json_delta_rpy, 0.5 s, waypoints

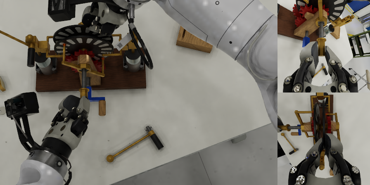R 590 28 211, 12 47 -87, 97 -25 -1, 4. L 463 94 148, 75 -56 -35, -19 -69 70, 16. Camera 204 50 925, 30 -9 -95, -29 -96 0

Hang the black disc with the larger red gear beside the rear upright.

{"right": {"position": {"x": -0.2, "y": -0.2, "z": -10.5}, "rotation": {"roll": -0.1, "pitch": 0.2, "yaw": 0.0}, "grip": 0.00}, "left": {"position": {"x": 0.2, "y": 0.1, "z": -0.1}, "grip": 0.00}}
